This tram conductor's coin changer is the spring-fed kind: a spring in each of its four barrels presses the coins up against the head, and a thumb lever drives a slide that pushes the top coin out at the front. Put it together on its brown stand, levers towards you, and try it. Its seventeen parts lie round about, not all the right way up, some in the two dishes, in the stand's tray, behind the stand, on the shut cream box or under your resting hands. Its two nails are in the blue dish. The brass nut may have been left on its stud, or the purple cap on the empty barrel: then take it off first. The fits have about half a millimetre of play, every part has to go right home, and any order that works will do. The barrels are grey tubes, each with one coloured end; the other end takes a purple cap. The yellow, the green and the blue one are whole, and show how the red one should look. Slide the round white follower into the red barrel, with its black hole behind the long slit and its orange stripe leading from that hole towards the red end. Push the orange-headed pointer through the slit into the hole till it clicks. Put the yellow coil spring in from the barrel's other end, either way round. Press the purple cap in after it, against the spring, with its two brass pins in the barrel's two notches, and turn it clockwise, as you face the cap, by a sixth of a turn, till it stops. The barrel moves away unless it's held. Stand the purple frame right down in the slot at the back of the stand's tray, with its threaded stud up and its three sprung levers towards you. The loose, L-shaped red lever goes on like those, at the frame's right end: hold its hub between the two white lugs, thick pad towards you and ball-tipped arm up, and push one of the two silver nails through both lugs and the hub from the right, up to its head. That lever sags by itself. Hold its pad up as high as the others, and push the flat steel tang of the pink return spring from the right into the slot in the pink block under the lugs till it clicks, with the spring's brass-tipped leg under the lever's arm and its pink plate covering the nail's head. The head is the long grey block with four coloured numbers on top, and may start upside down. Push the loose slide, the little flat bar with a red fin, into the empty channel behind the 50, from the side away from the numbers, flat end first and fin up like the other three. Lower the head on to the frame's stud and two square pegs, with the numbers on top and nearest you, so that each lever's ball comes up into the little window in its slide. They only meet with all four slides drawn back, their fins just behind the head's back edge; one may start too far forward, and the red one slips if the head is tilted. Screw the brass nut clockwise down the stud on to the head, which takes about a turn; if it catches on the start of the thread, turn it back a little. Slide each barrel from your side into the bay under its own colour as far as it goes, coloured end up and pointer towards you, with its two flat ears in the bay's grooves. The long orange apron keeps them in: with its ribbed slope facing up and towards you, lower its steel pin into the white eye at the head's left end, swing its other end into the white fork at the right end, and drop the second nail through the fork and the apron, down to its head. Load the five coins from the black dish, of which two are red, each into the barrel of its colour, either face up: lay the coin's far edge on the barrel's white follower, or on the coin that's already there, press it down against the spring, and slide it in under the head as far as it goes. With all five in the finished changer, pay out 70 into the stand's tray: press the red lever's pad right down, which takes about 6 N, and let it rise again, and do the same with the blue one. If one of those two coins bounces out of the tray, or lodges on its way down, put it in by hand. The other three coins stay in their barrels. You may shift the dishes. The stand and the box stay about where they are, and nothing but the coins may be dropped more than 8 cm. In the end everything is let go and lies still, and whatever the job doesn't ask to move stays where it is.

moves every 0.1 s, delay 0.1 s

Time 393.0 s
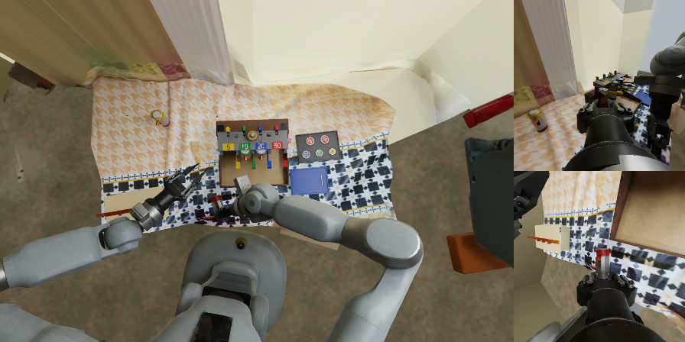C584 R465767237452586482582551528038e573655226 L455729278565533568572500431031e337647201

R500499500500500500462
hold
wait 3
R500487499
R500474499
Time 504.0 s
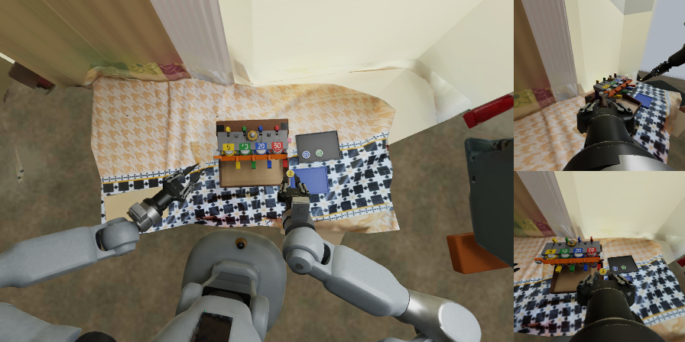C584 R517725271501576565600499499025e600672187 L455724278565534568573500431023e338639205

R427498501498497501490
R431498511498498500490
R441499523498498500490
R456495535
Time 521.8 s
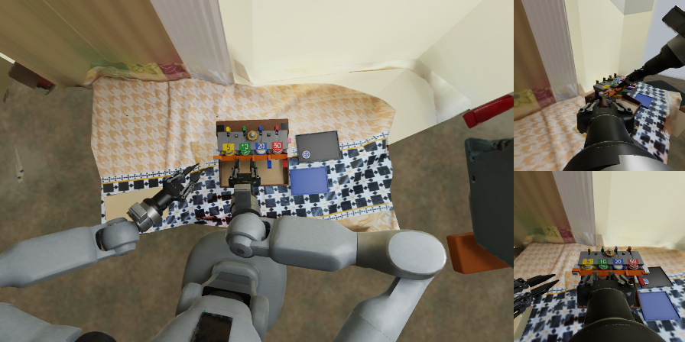C584 R488726284497570572600500504034e578648223 L455724278565534568573500431023e338639205

R501501501500500500466e497490503
R501501501500500500477e496487504
R501499502500500499495
R501501503
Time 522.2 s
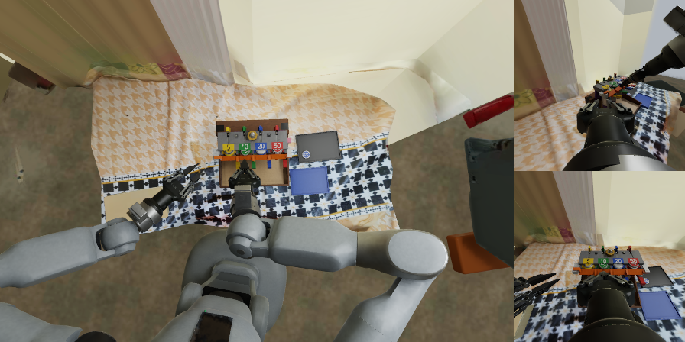C584 R488726284497570572600500504000e578646224 L455724278565534568573500431023e338639205

R501501504
R501501503
Re498494502
Re498494502
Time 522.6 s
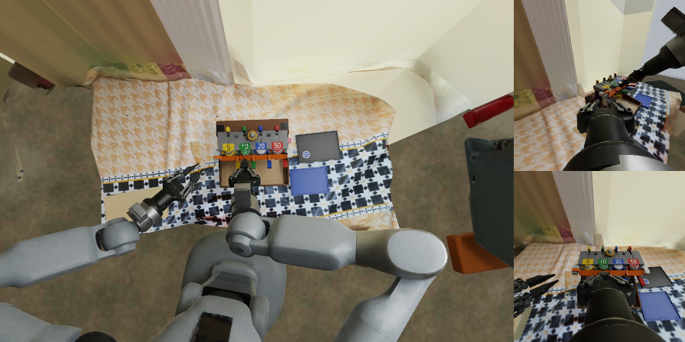C584 R488727284497570571600500504000e577645224 L455724278565534568573500431023e338639205

R502499501
hold
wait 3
R502501503
R502501505
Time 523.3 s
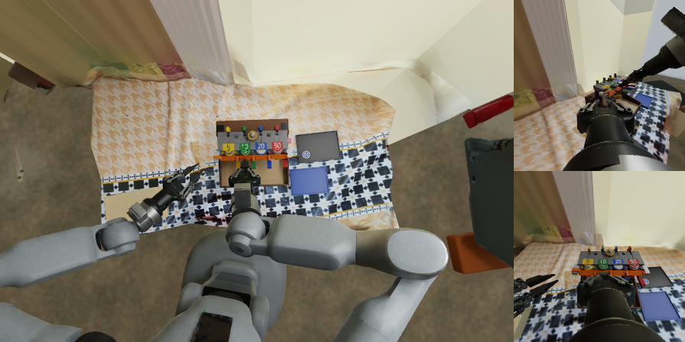C584 R488726285497570571600500505000e577644224 L455724278565534568573500431023e338639205

R503500506
R502500506
R502500505e497492502
R501499505e496491503
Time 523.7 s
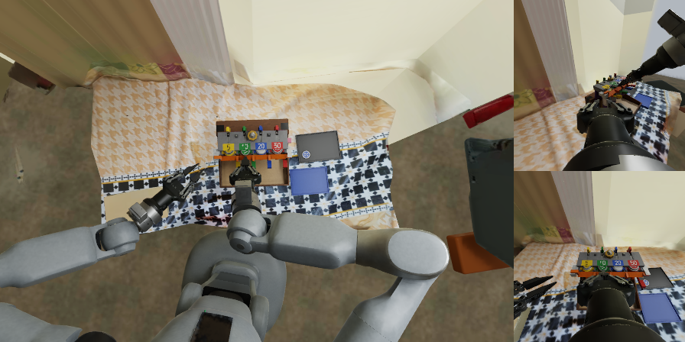C584 R489727286497570571600500504000e577643225 L455724278565534568573500431023e338639205

R500498507
R499499507
R500500504
R500499502
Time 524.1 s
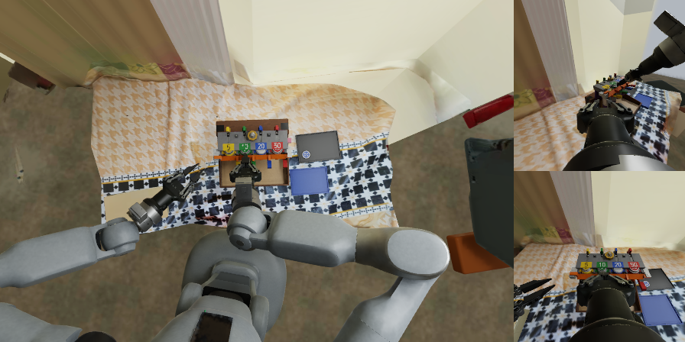C584 R489727288497570571600500504000e576641225 L455724278565534568573500431023e338639205

R500499502
R500499502
R500499502
R500499502
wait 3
R499493493
R499488484
R503491477500499500540
R510498475500499501540
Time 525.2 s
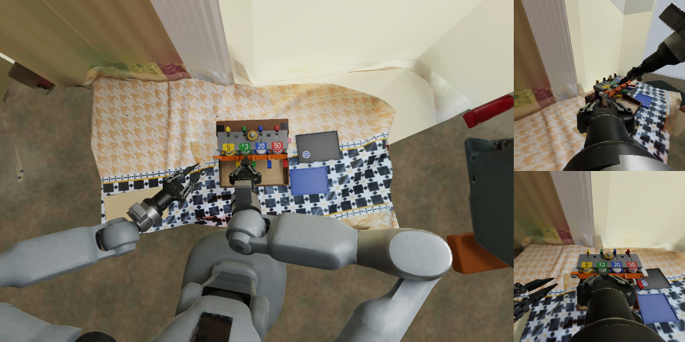C584 R489723284497569572600500504007e579641223 L455724278565534568573500431023e338639205

R525514471501498501535
R536528466501498501516
R547541468499497500505
R550543477499495500500
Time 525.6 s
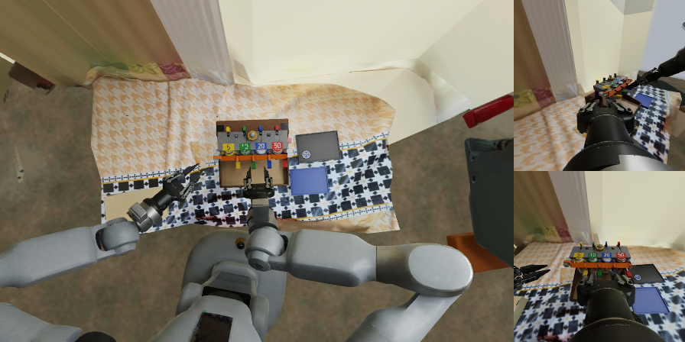C584 R502731275493566575600502508041e590642213 L455724278565534568573500431023e338639205

R557544493498495499500
R558543505497494499500e533507450
R559538519497495498500e525507458
R559538523497496498500
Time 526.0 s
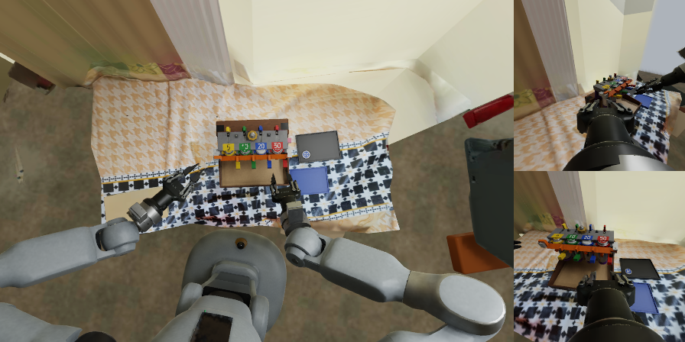C584 R523747277485569571598501519041e603644197 L455724278565534568573500431023e338639205

R551532524499495499500
R549531520498495498500
R538525515498496498500
R532520513498498498500e502508495
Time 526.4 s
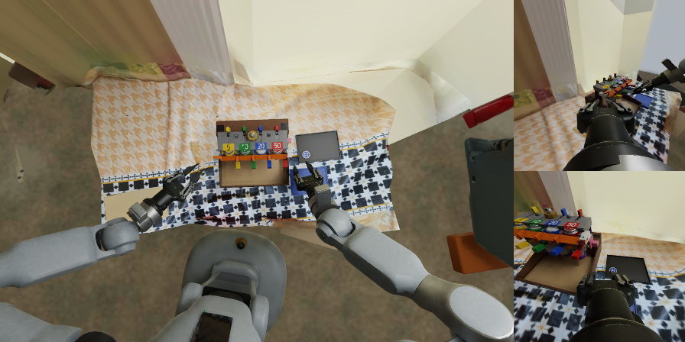C584 R540758287480569569596500527041e606645191 L455724278565534568573500431023e338639205

R521516507498498499500e501509496
R516511506
R507505502
R501502500
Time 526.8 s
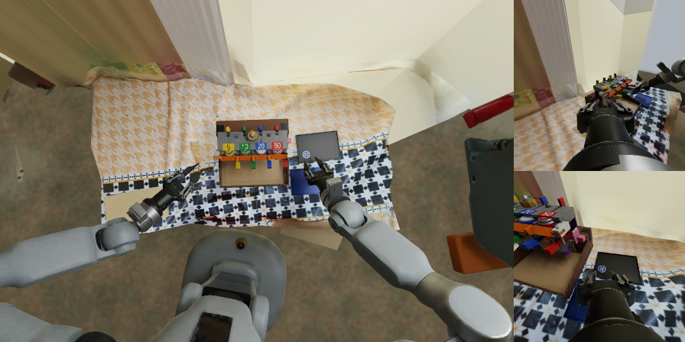C584 R547762290480571568596500529041e606647190 L455724278565534568573500431023e338639205

R497501498
R497501498
R497501498
R497501498
R497501498
R497501499
R498500499
hold
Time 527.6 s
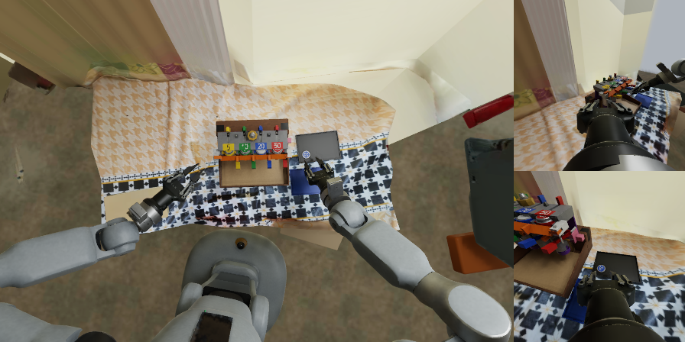C584 R547763290480571568596500529041e606647190 L455724278565534568573500431023e338639205

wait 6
R497504504500499500500
R495506507
R496507509501498500500
R497506507
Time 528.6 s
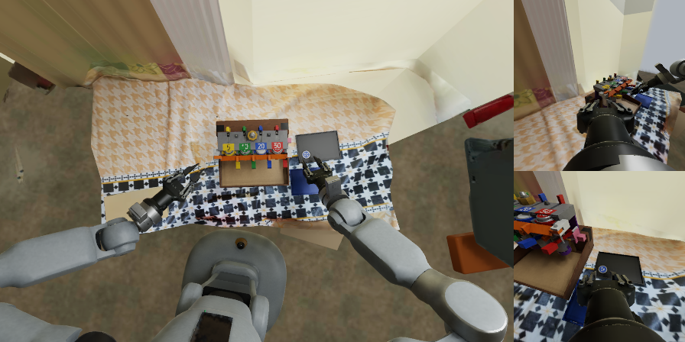C584 R545764292478570567595500531041e605648192 L455724278565534568573500431023e338639205

R500505505
R499504504
R499504505
R499505504
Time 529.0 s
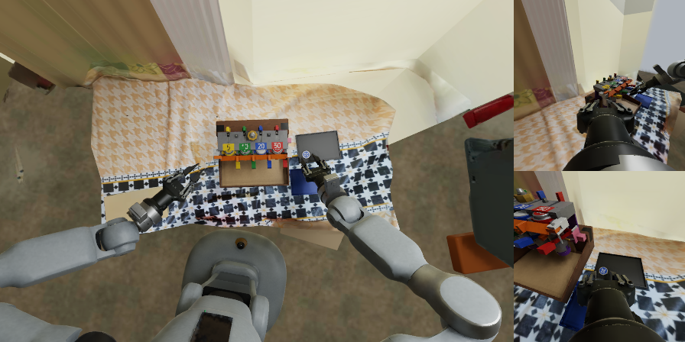C584 R544766293478570567595500531041e604649194 L455724278565534568573500431023e338639205

R499504504
R500504504
R500502503500500500460
R500501501500500500460
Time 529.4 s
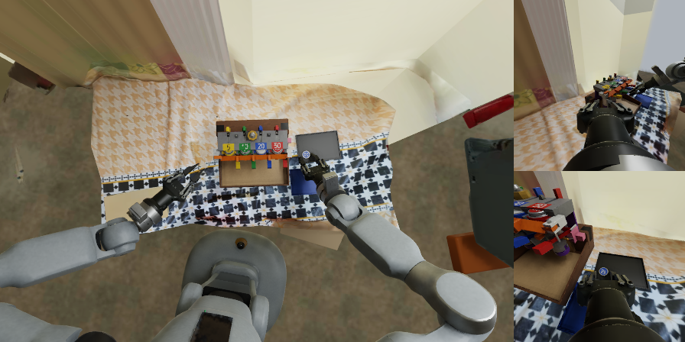C584 R544767294478570567595500531031e603650195 L455724278565534568573500431023e338639205

R500500501500500500469
R500500501500500500472
R501500501500500500471
R501500501500500500472
hold
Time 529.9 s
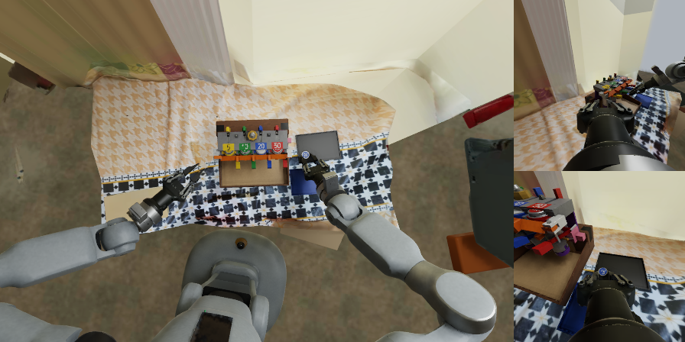C584 R544767294477570567595500532029e603649195 L455724278565534568573500431023e338639205

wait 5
R499487500
R498474500
R493452500500502500490
R487438498
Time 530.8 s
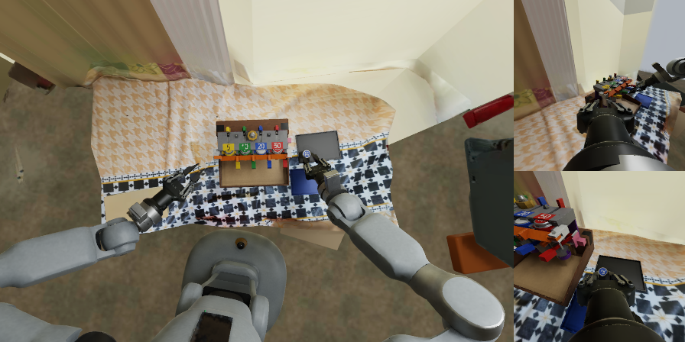C584 R544758294480572567596500530029e605646192 L455724278565534568573500431023e338639205

R480428499500501501490e512485474
R480428498500502501490e510491475
R479431498500503501490
R478435498500502500490
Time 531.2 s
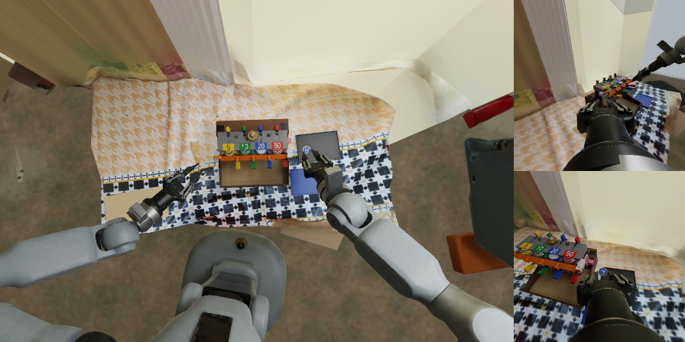C584 R538731293482573566597501525029e608639185 L455724278565534568573500431023e338639205

R475448498500502500490
R474460497500503500490e496493509
R461479492498505499490e489500527
R450491491497507499490
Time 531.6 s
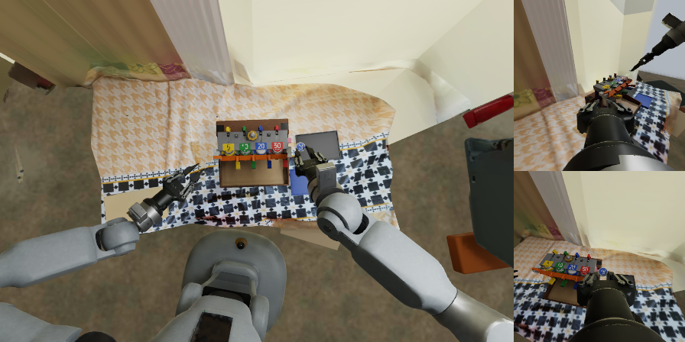C584 R528714292489574566599500517029e605635190 L455724278565534568573500431023e338639205

R442507488496506500490
R445513489496506500490
R457520489496505499490
R467522493498504499490e475523532
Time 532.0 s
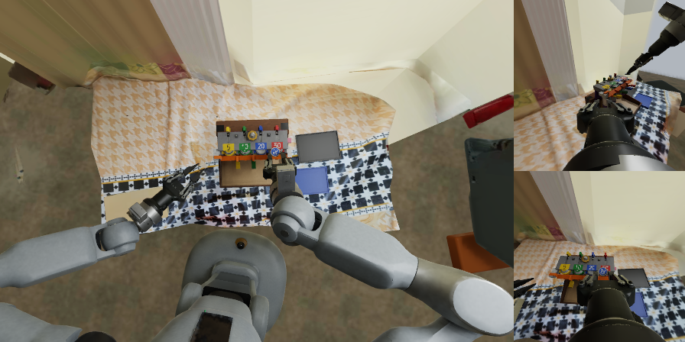C584 R507718287495578562600500508029e595638207 L455724278565534568573500431023e338639205

R480519496498503500490e483522519
R485514496
R495505500
R498502500
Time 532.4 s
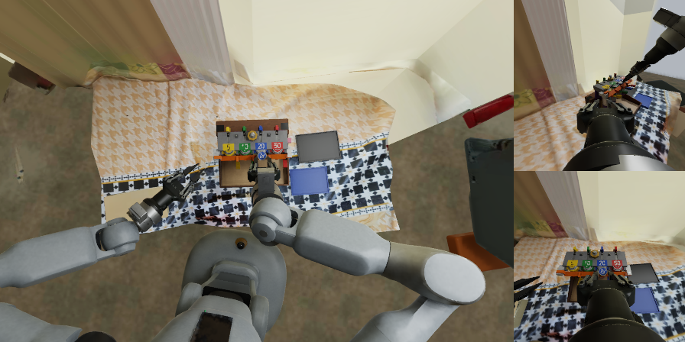C584 R501724285497579561600500505029e589643214 L455724278565534568573500431023e338639205

R501501500
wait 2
R501503501500501499490
R501506502
R500507504501500500490
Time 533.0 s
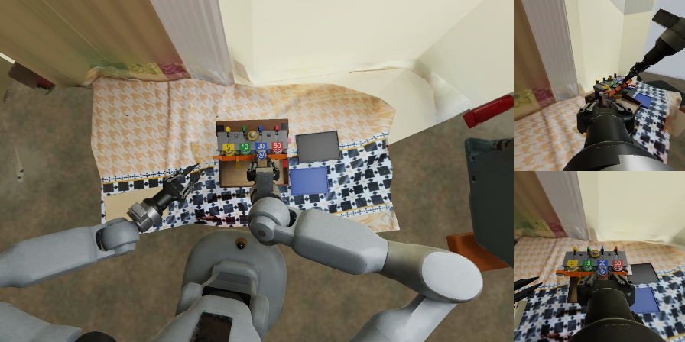C584 R501725286498579561600500504029e589643215 L455724278565534568573500431023e338639205

R500506505502500500490
R501504505504501500490
R500503505506500500490
R500502502504500500490
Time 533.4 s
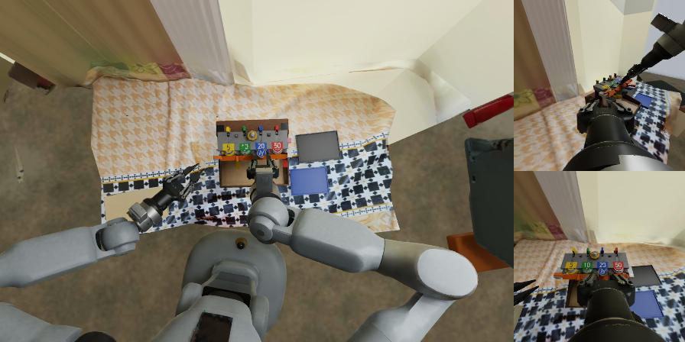C584 R501726289498575566600500504029e588645215 L455724278565534568573500431023e338639205

R499501501505500500490
R500501504508500500490
R500501502505500500490
hold
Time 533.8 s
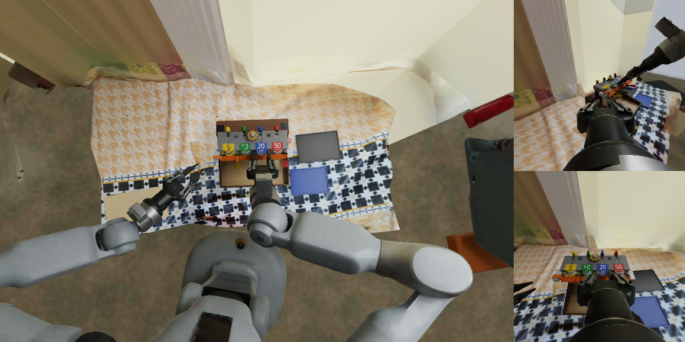C584 R501726290497569572600500504029e588647215 L455724278565534568573500431023e338639205

hold
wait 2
R500501499500500500514
R500501499500500500507
R500501499500500500505
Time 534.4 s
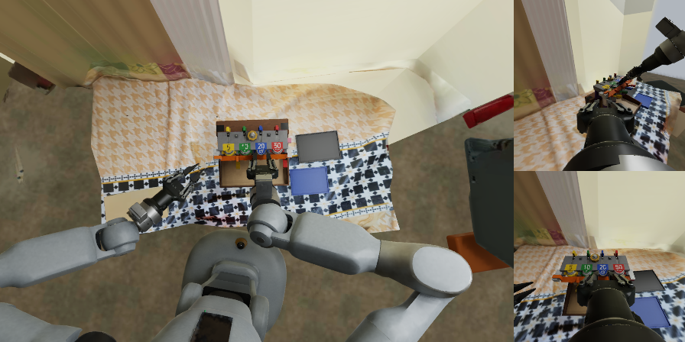C584 R501726290498569572600500503036e588647215 L455724278565534568573500431023e338639205

hold
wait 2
R500500494
R500500489
R501500490
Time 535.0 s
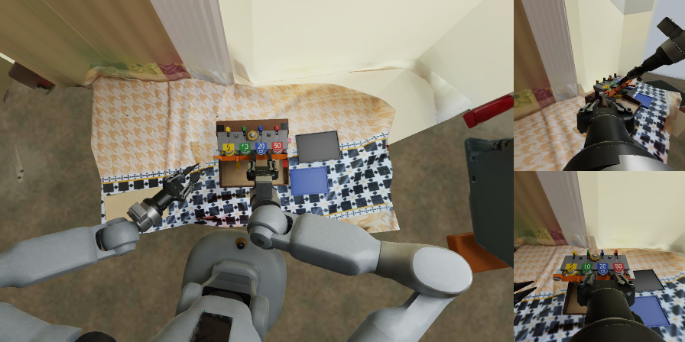C584 R501726288498569572600500503036e589647215 L455724278565534568573500431023e338639205

R501501492
R501500493
R500500492
R500500493
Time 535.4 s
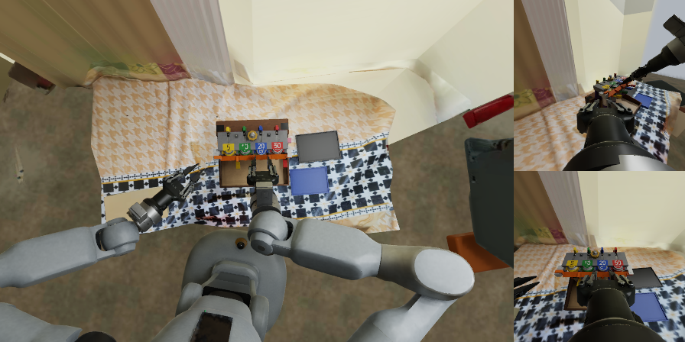C584 R501726285497569572600500504036e589647214 L455724278565534568573500431023e338639205

R501501495
R501501498500500500464
R501501500500500500464
R500501500500500500475e497495503
